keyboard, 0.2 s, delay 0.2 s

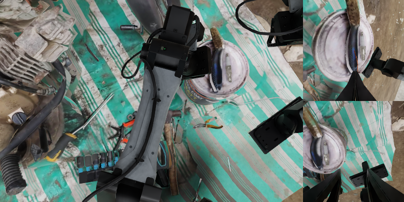R 318 529 258, -2 100 4, 99 2 12, 43. L 144 584 207, 64 76 14, 77 -64 -5, 1. Camera 862, 0 98 20, 100 0 0

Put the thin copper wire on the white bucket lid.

L> d1 f7 w1 x1
